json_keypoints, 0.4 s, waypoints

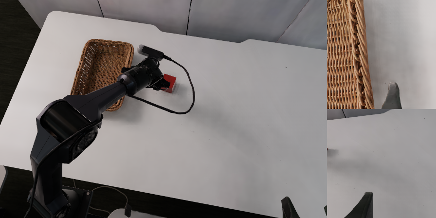R 105 -303 282, 85 11 -51, 3 -99 -16, 99. L 443 157 95, 35 21 -91, -7 -97 -24, 63. Camera 86 25 833, 33 6 -94, 18 -98 0
{"right": {"points": [3.1, -316.4, 343.0, 103.6, -244.0, 291.7, 107.4, -361.7, 272.0]}, "left": {"points": [401.4, 132.3, 204.4, 440.2, 116.8, 84.5, 445.7, 197.5, 104.8]}}

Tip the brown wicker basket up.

{"right": {"points": [3.2, -316.4, 343.1, 103.7, -244.0, 291.8, 107.5, -361.8, 272.1]}, "left": {"points": [390.1, 167.1, 215.0, 432.8, 174.9, 96.6, 430.3, 246.9, 125.9]}}
